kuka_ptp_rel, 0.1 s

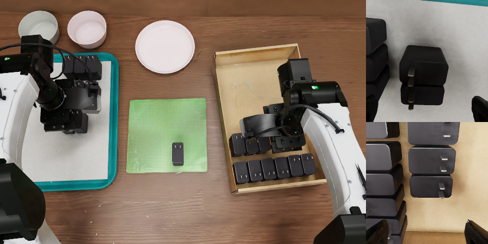R joints 5 105 85 -71 0 -93, 339 -230 133, -1 -1 -100, 99 13 -1, 67. L joints 7 118 100 -73 -1 92, 393 297 116, -1 1 -100, -99 -10 1, 83. Camera 149 2 877, 28 0 -96, 1 -100 1

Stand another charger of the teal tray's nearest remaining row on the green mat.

R: GRIP(67.0)
L: PTP_REL {A1 -0.10, A2 -0.12, A3 -0.51, A4 0.38, A5 0.01, A6 -0.02}
L: GRIP(83.4)
